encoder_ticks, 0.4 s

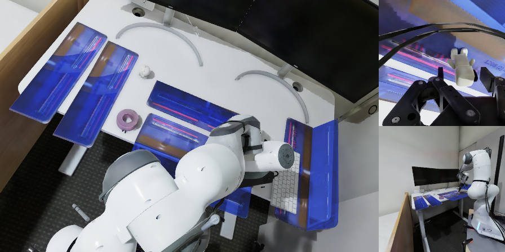R joints -43 8 -20 -123 35 135 -90, 330 -488 60, 37 4 -93, -9 100 0, 60. Camera -10 -4 994, 42 -31 -85, -14 -95 28
1562,2142,1824,645,2446,3580,1028,60

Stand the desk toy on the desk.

1557,2142,1828,645,2446,3580,1028,60
